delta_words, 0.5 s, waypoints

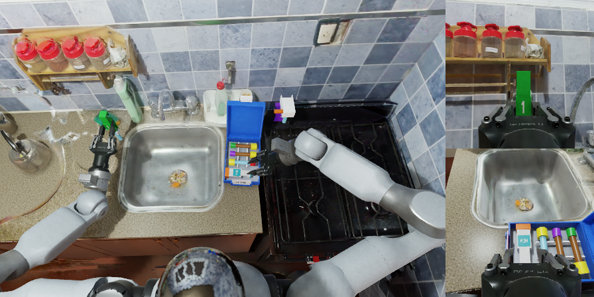R 78 1053 421, -60 79 8, 10 -2 99, 40. L -434 917 550, 8 -16 98, 100 1 -8, 26. Camera 1143, -2 90 43, 100 2 0

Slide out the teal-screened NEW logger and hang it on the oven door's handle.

R left 11 down 34 away 2 tipnear 1 ccw 1 tipright 3 open 1 L left 48 up 2 away 39 ccw 4 close 26
